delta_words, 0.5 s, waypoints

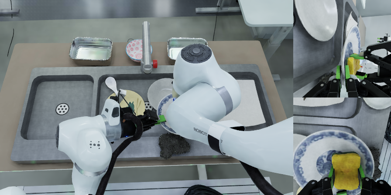R 133 751 321, 6 100 -4, 13 -5 -99, 44. L 62 755 321, 87 38 32, 36 -92 14, 7. Camera 878, 1 88 48, 100 -2 0

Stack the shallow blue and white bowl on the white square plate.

R right 1 away 52 tipaway 21 ccw 1 close 40 L up 2 tipaway 0 close 6
